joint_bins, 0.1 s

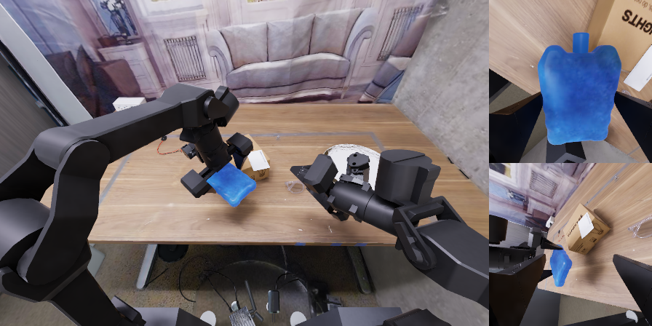R joints 15 51 28 -1 -22 52, 284 -107 191, 72 59 -38, 4 -57 -82, 86. L joints -25 104 90 -67 6 -70, 331 78 138, 11 -16 -98, 70 -69 19, 85. Camera 8 23 542, 69 1 -73, 0 -100 -1

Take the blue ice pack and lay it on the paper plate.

130 128 121 139 127 135 255 127 131 132 126 129 126 196
